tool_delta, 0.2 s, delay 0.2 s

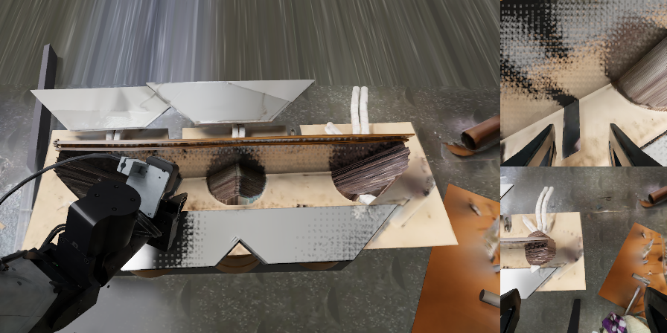R 359 247 233, -2 88 48, 100 0 3, 98. L -111 536 236, 33 56 76, 92 -1 -39, 43. Camera 563, 4 88 48, 100 -4 0

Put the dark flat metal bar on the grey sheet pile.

L507498501501504500499
